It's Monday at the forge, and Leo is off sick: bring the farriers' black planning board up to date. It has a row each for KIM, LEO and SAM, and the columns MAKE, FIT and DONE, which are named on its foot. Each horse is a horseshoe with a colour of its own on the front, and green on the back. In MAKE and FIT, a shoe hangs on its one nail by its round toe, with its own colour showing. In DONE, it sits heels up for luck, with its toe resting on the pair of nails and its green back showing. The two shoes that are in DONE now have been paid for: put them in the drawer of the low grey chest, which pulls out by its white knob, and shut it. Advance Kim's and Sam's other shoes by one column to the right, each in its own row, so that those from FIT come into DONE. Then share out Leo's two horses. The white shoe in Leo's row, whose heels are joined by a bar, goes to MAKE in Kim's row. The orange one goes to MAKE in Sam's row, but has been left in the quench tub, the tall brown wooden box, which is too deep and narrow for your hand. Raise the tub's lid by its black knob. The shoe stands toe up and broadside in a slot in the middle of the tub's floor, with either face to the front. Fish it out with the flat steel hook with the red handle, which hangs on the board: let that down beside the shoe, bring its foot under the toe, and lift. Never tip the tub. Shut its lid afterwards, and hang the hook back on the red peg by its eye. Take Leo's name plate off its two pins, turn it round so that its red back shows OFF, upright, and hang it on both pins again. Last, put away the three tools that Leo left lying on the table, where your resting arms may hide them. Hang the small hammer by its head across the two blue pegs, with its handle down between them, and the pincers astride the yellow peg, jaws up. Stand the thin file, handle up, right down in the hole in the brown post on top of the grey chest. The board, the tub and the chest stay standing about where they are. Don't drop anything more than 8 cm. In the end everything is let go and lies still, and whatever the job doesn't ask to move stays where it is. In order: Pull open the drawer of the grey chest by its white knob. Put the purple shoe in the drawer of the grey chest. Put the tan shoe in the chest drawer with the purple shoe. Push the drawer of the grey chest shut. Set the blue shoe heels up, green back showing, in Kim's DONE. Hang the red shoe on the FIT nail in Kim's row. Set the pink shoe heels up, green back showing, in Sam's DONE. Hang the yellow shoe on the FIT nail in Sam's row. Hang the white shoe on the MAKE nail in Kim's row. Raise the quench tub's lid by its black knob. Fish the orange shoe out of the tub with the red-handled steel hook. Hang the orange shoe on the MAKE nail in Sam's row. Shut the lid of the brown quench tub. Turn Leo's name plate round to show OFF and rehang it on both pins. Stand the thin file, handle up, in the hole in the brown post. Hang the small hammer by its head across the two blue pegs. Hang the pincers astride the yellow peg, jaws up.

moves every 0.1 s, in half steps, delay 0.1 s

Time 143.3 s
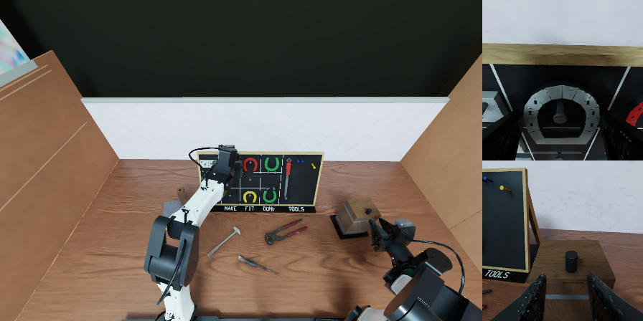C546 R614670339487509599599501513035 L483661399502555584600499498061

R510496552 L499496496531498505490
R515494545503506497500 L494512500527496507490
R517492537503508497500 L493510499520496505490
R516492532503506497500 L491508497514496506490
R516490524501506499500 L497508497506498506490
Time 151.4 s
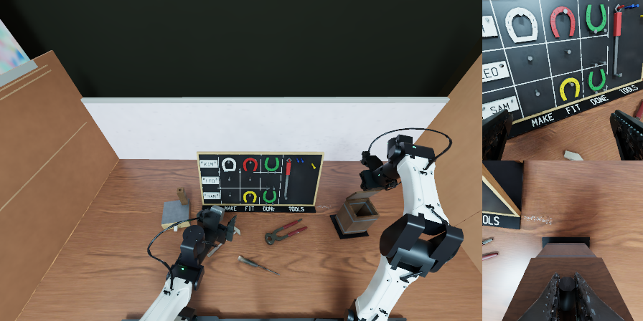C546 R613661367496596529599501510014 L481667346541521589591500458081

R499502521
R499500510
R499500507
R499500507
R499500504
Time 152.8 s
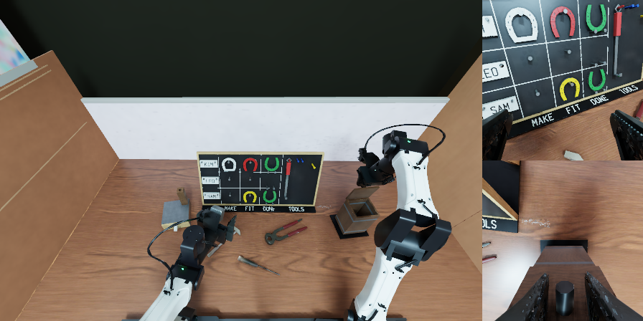C546 R613661371498597526599500510031 L481667346541521589591500458081

R496502496
R496482493503500503500
R498464490509500503500
R496446479516500504500
R488432466520500505500
R494434424533500507500
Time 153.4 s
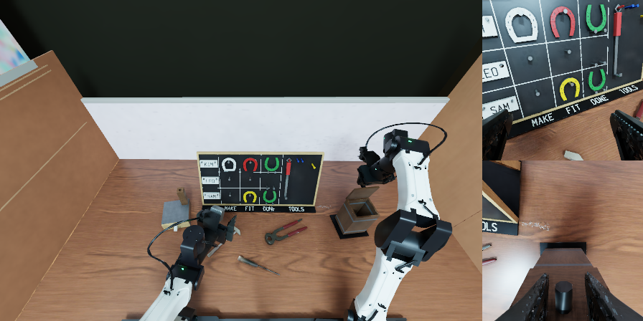C546 R613659371498596529599499510031 L481667346541521589591500458081

R502446390541500507500
R503472360534498508500
R496492359526494508500
R488516381513488507500
R486530403506488506500
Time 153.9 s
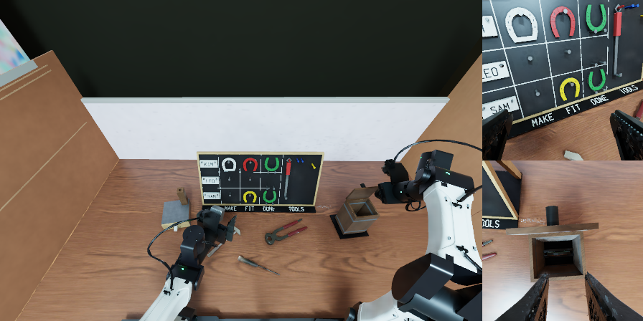C546 R617652350500586550600498504031 L481667346541521589591500458081

R485526432503488506500
R484520448503488506500
R484508468504490504500
R483504480504492504500
R481500487503492503500
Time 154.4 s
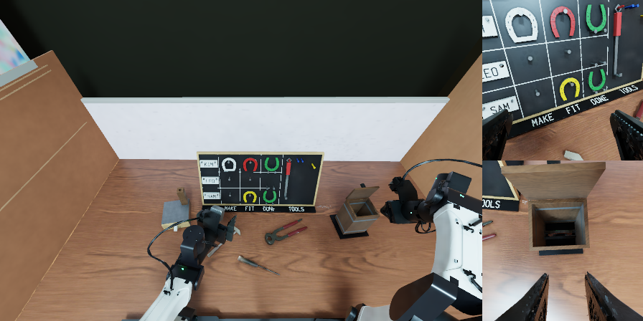C546 R617656339497586551600499507032 L481667346541521589591500458081

R484502487503494503500
R484502487501494504500
R484502487501496504500
R484500487501496504500
R484500487503496506500
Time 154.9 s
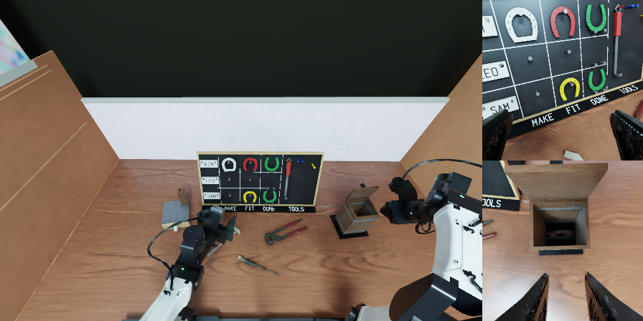C546 R617656339497586551600498508032 L481667346541521589591500458081

R484500487501496504500
R484500487501496504500
R484500487501496504500
R484500487501496504500
R484500487501496504500
R486502489
R491502492
R496504496
R497504497
R497504497
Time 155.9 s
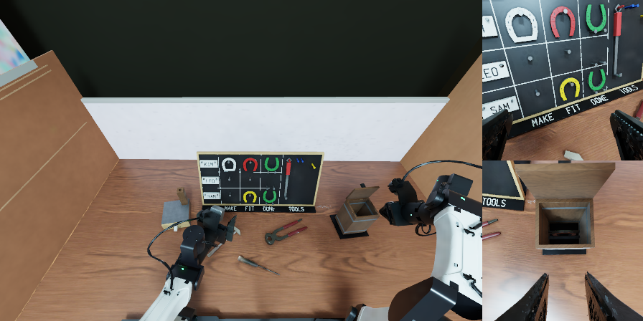C546 R616655338495585552600500510032 L481667346541521589591500458081

R497504497
R497504497
R497504497
R497504497
R497504497
R497504497
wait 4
R490494513501500496500
R480488526503500491500
R458472554508502483500
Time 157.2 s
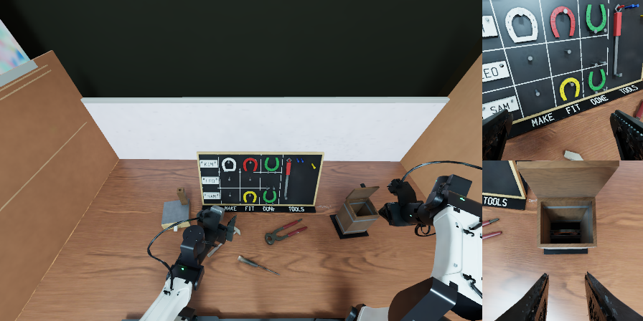C546 R615656338495585552599500511032 L481667346541521589591500458081

R440460576511506477500
R420452587520512477500
R417446593525520480500
R412454593532524487500
R409470593534526494500
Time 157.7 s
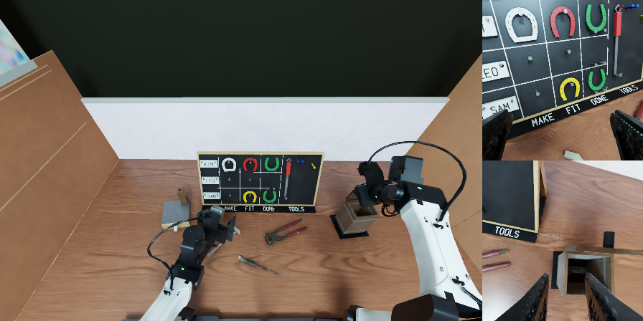C546 R596647356502576565597484516032 L481667346541521589591500458081

R405496586534528503500
R400516579531528508500
R395540567528526514500
R390556560527524518500
R386566542524522524500
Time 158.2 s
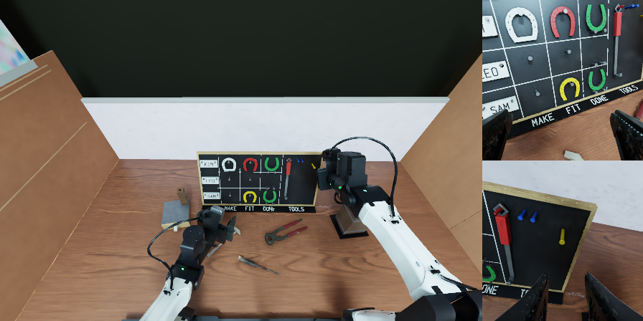C546 R571643373502555583598483509032 L481667346541521589591500458081

R384564527523522528500
R411560531517520525500
R440558542513520521500
R479552547504520513500
R498546542500516506500
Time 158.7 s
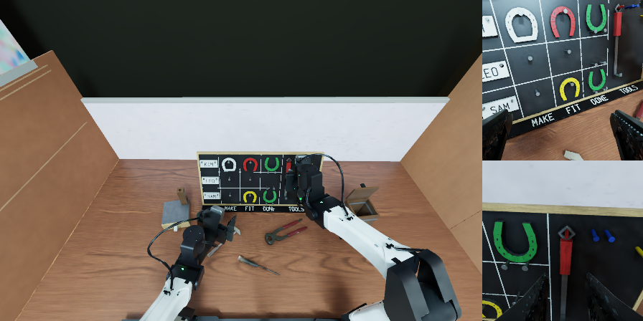C546 R546653382497538593600498504032 L481667346541521589591500458081

R506526531500512503500
R506506523503510503500
R504494516504510501500
R503492514504508501500
R504492516504510501500
R504492516504510501505
R504492516504510501500
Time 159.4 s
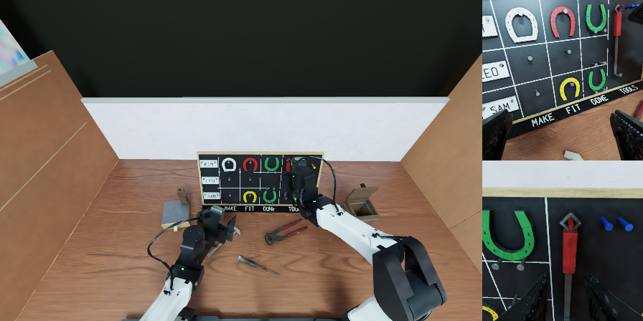C546 R545659385499540592600499502033 L481667346541521589591500458081

R504492516506510503500
R504492516504508501500
R506492514504508501500
R503490514504506501500
R502490513504506501500
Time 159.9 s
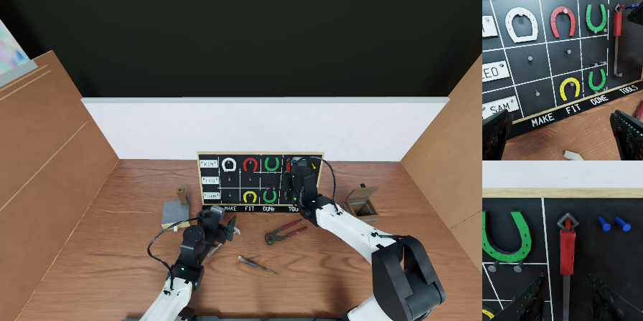C546 R545659385500539592600499500036 L481667346541521589591500458081

R502490513504506501500
R502490513504506501500
R502490513503506503500
R502490513503506503500
R502490513504506501500
R502494513
R503494511
R503494511
R503494511
R503494511
R502494510
R502492510
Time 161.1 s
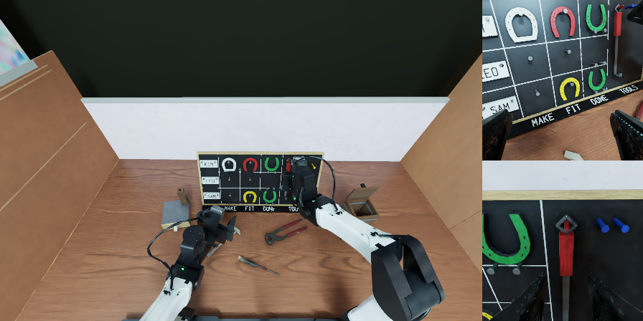C546 R546659386501539592600500499036 L481667346541521589591500458081

R501492507
R500492506
R500494506
R499494504
R497498517
R499502530
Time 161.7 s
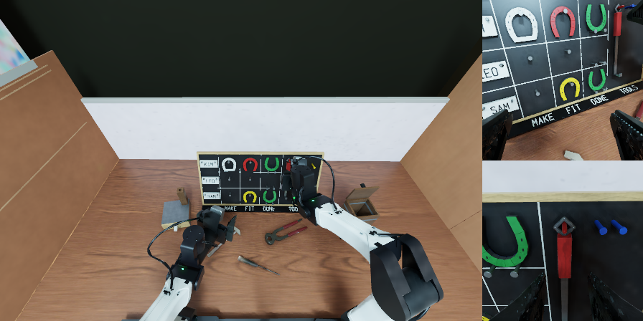C546 R546658386502538592600499498036 L481667346541521589591500458081

R499510544
R498514548
R500512545
R499508538
R496502530
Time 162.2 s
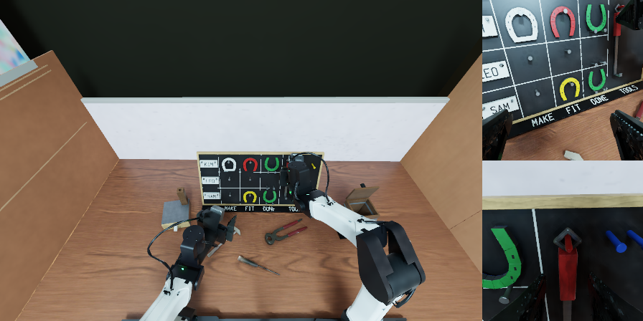C546 R546662394504538592600499496036 L481667346541521589591500458081

R496502527
R496500518
R496500513
R494496509
R494496506
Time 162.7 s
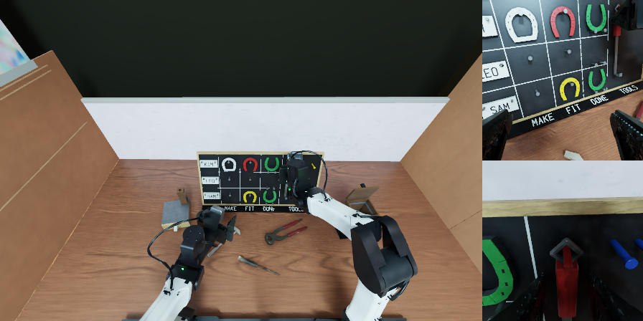C546 R546662397504538592600500495036 L481667346541521589591500458081

R494496506
R494498506
R494498506
R494498506
R494498506
R497498506
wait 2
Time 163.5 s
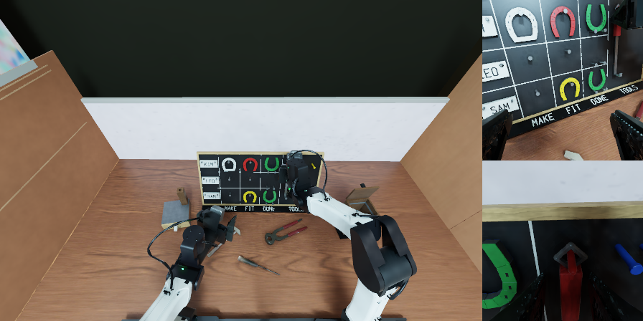C546 R545662398503538593600500497036 L481667346541521589591500458081

hold
hold
R500500500500500500464
R500500500500500500464
R497502500500498500485
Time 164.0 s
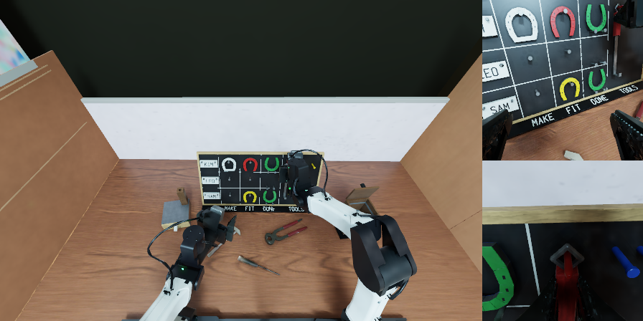C546 R546662398503538593600500496015 L481667346541521589591500458081

R496502499500498500485
R496502499500498500485
R496502479497500500490
R497504458494500500490
R498500448
R501494442
R502488449497502500490
R505484458
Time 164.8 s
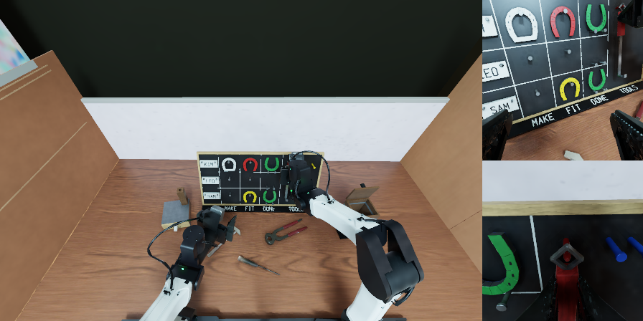C546 R546661394502538592600500498016 L481667346541521589591500458081

R502464455501502501490
R501440448
R533414435507502507490
R566400427510502513490
R598408420513500515490
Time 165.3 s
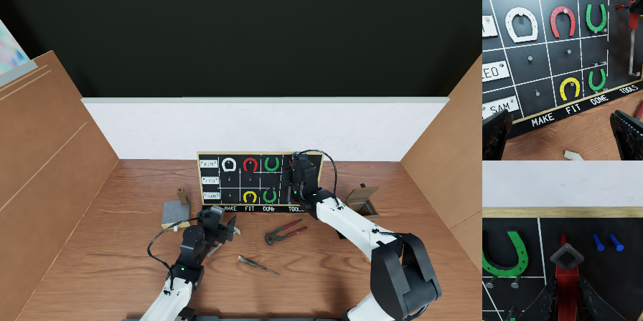C546 R548653387501539592600500499016 L481667346541521589591500458081

R619430418513500518490
R612456406510494515490
R598472397509488514490
R584474389514484511490
R577472385518482510490
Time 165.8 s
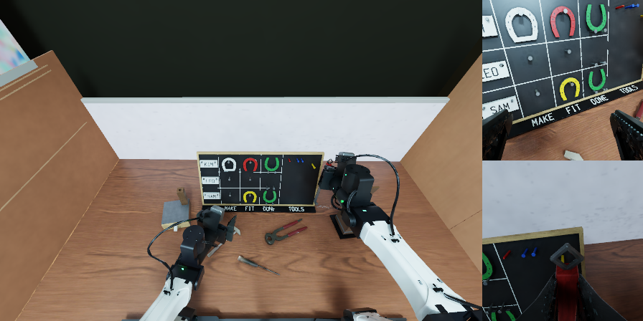C546 R576637371503528596599511493016 L481667346541521589591500458081

R575470392524480504490
R574466402528478500490
R580466430528474491490
R582468454525470486490
R575498478521468481490
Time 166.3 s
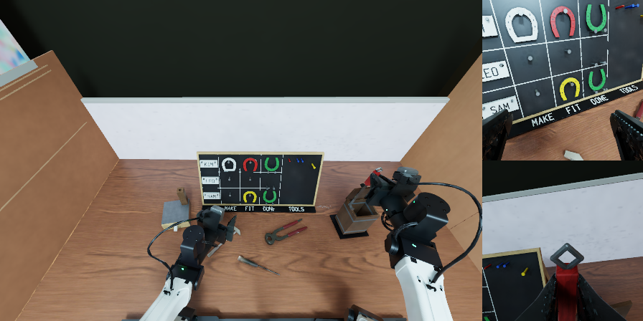C546 R600625353504508600599512495016 L481667346541521589591500458081

R566526492518470481490
R526570505510474493490
R493608516500480506490
R479604516493486513490
R480584511493490513490
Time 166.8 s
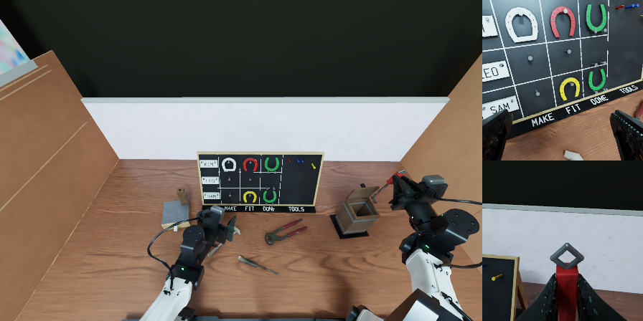C546 R617627353493488599600495507016 L481667346541521589591500458081

R482550504496494510490
R483534500496496510490
R484526499496496510490
R486522497494498509490
R487524499493498510490
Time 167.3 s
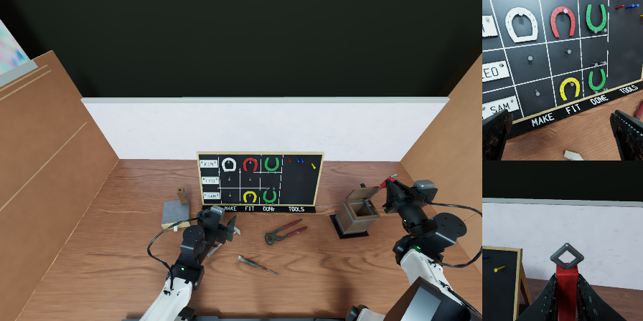C546 R616632354490488599599496509016 L481667346541521589591500458081

R487524499494498509490
R486520497496498507490
R486520497496498507490
R486522497496498507490
R486522497496498507490
R486522497496498507490
R486522497496498507490
R486522497496498507490
R490514499497498506490
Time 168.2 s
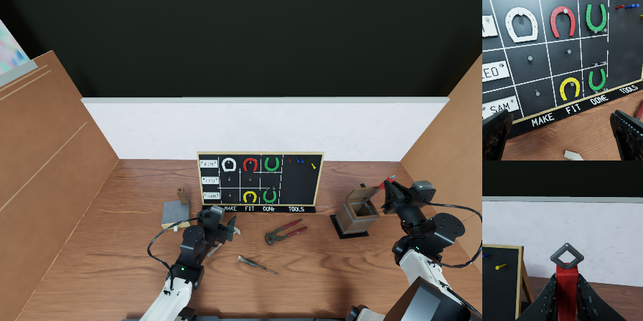C546 R615634354490490599599498510016 L481667346541521589591500458081

R494502497
R497498497
R497498497
R497498497
R497498497
R497498497
R497496497
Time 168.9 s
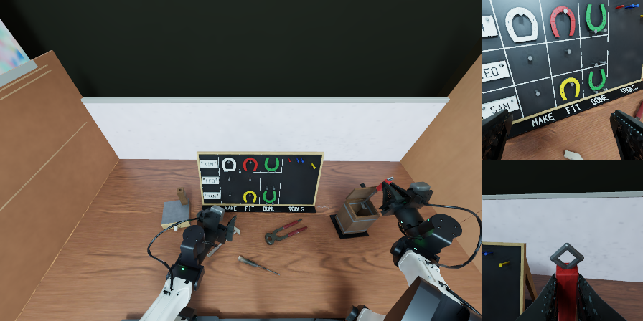C546 R615636354490491599599500511016 L481667346541521589591500458081

R497496497
R497496497
R497496497
R497494497
R497494497
R497508503
R497524506
R499546510
R506564517497502506490
R507572518497504506490
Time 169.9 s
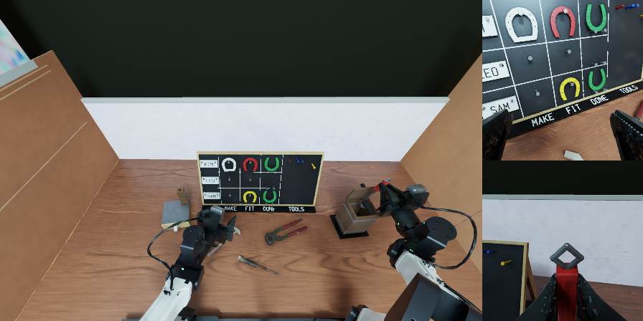C546 R613638354488488599599497512016 L481667346541521589591500458081

R510572518499504507490
R511570517496504507490
R513570518494506509490
R510566515494506506490
R510564515493506504490
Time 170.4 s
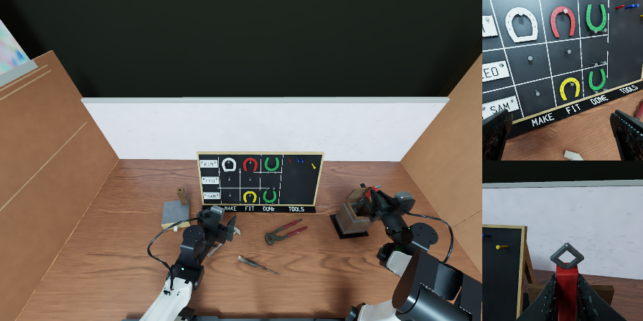C546 R613651357487487598599498513016 L481667346541521589591500458081

R510566513493506504490
R510564513493506501490
R509560511493504501490
R509552508493504499490
R509536506496504499490
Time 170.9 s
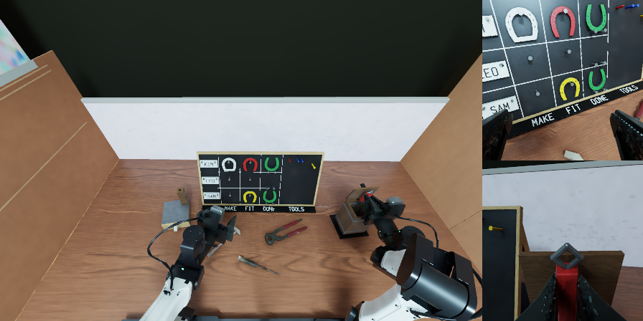C546 R613661358488490599599501512016 L481667346541521589591500458081

R507522504496504499490
R507514504
R506512503
R506512503
R506512503
R506512503
R506512503
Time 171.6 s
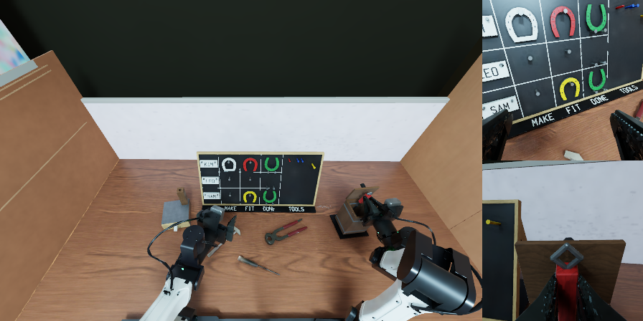C546 R613664359488491599599501512016 L481667346541521589591500458081

R506512503
R506510503
R503508503
R501504501
R501504501
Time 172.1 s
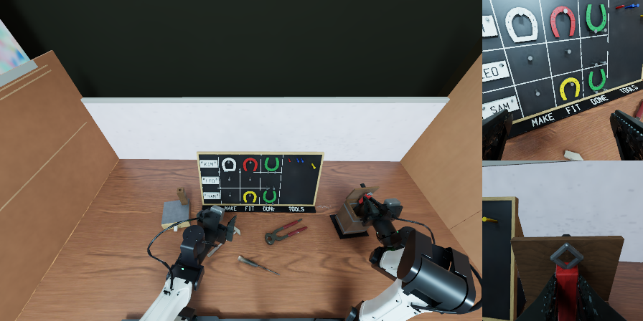C546 R613665359489492599599500511016 L481667346541521589591500458081

R501504501
R501504501
R501504501
R501504501
R501504501
R501504501
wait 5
R506480497499500496490
R510462496494500492490
R508446491497498486490
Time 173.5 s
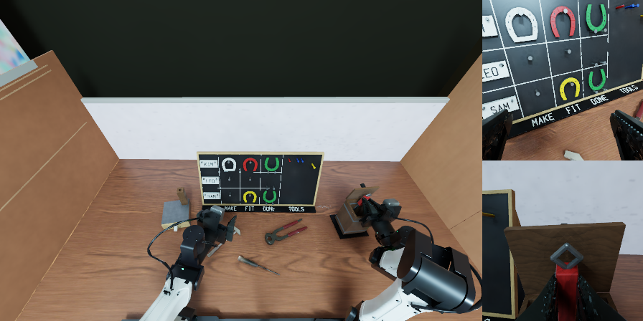C546 R614667359490497599599504510016 L481667346541521589591500458081

R504444490500496483490
R503436494505498483490
R499428499510498484490
R497420500511498486490
R500418500511498489490
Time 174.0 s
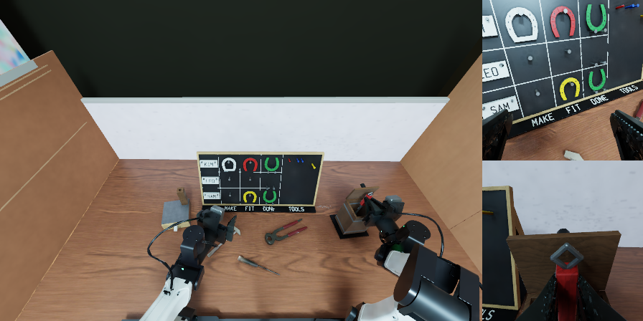C546 R614664358491504599600503509016 L481667346541521589591500458081

R501416499513498490490
R501414499514498489490
R500412497513498490490
R499406499514498489490
R499386499513498487490
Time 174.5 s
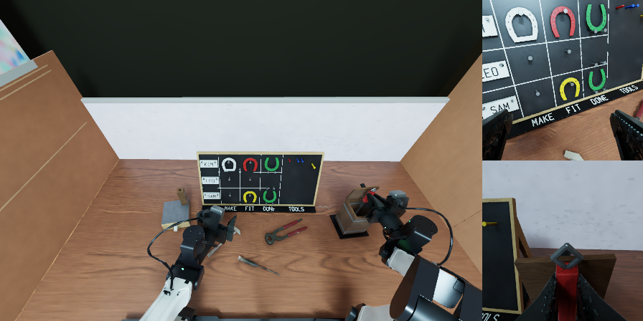C546 R614657358490506599599504509016 L481667346541521589591500458081

R497376497513498487490
R494362497514498486490
R493356496514498486490
R493358496513498484490
R491358494513498484490
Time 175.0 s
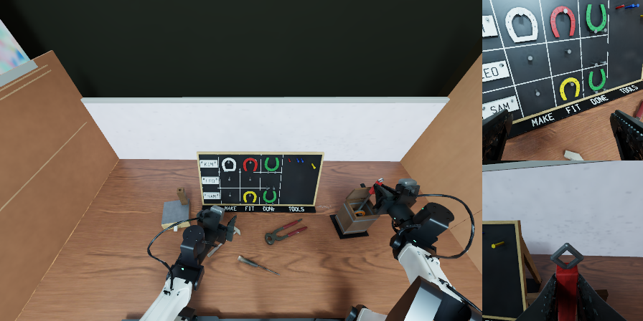C546 R614643358490509599599505509016 L481667346541521589591500458081

R490360496513498484490
R489362494513498487490
R490374499511498489490
R494384500508498489490
R493396499508498489490
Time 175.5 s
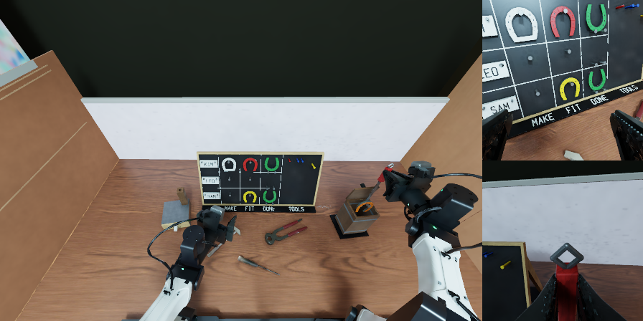C546 R614628359490511599599505509016 L481667346541521589591500458081

R493406499510498490490
R494444500508498491490
R497474500506498494490
R496484499504498496490
R496482499507498496490
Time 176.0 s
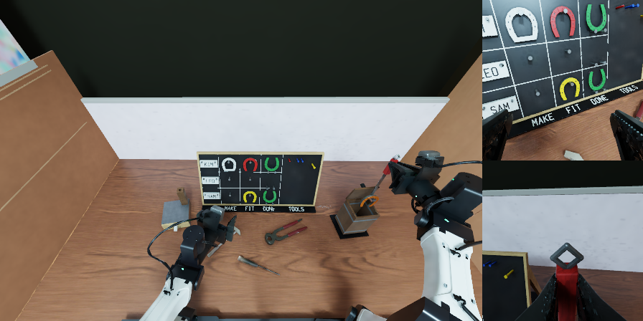C546 R614619360490512599600503510016 L481667346541521589591500458081

R494480497507498496490
R494480497506498497490
R496484496
R494484497
R494484497
R494484497
R496484496
R494484497
R494484497
R494484497
R496484496
R496484496
R496484496
R496484496
R496484496
R496484496
R496484496
R497484497
R497486497
R497486497
R497486497
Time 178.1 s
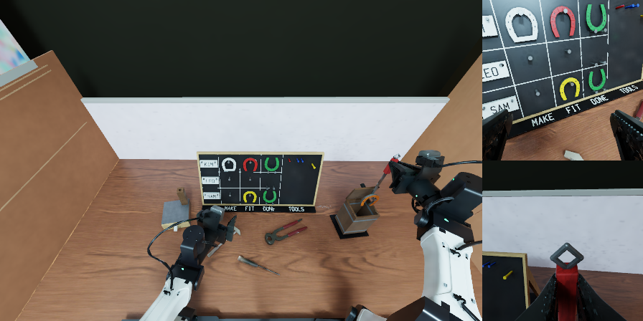C546 R614618360490511599600502510016 L481667346541521589591500458081

R497486497
R497486497
R479488493 L510498510501496501500
R462488490 L520496520504490504500
R426492484 L536492532507484504500
R405504477 L544484538513478504500
R397514485496506504490 L547478538516472501506
